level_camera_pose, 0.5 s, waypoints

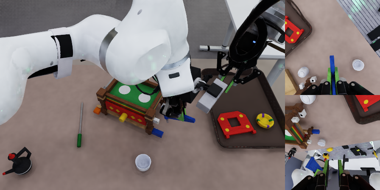R 245 495 433, -42 80 -42, 84 18 -51, 23. L 106 503 335, 23 97 -8, -59 8 -80, 8. Camera 743, 0 78 63, 100 0 0
R561624358458580458584518449023 L526626334523597492441508420008

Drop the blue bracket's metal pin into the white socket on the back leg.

R578624355480596479598518489023 L533648365502600500453501412000
